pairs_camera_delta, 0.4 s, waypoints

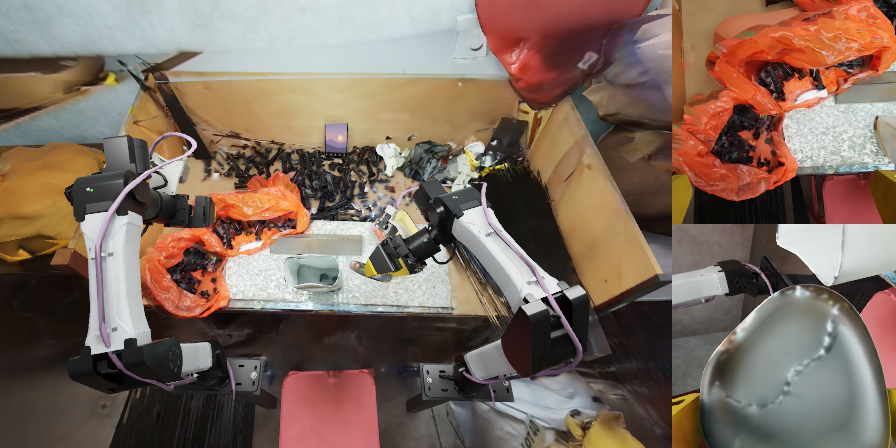R 90 101 750, -78 54 30, 45 16 88, 92. L -319 -23 745, 4 8 100, 100 3 -4, 94. Camera 936, -1 -52 -85

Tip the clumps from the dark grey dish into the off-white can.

R: position x=+50 y=+22 z=+45 rotation rx=+21.7 ry=-4.2 rz=-10.7 grip=-13 | L: position x=+0 y=+0 z=+0
